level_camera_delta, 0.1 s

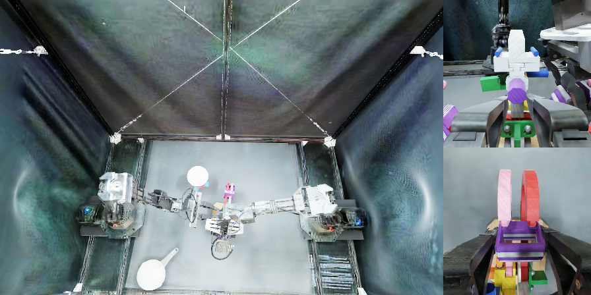R 22 1133 131, -6 96 -27, -99 -2 14, 44. L -2 1104 219, 99 2 -14, -14 0 -99, 19. Camera 1240, 1 90 44, 100 -1 0

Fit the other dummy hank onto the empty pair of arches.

R501492492519500498456 L500500500500500500489
